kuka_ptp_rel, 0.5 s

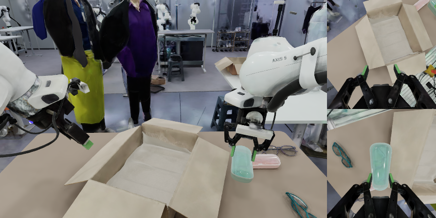R joints 59 -14 -39 -129 -3 115 -138, 443 -240 143, -10 8 -99, 29 96 5, 56. L joints -27 -43 7 -156 -8 142 22, 402 234 220, 38 -31 -87, -60 -80 3, 84. Camera -99 -18 565, 90 3 -44, 3 -100 -2

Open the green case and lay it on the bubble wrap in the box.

R: PTP_REL {A1 1.13, A2 8.03, A3 0.16, A4 10.00, A5 11.80, A6 -5.81, A7 16.10}
R: GRIP(42.9)
L: PTP_REL {A1 -6.89, A2 2.80, A3 -3.39, A4 -3.10, A5 -4.59, A6 13.83, A7 -1.87}
L: GRIP(83.6)
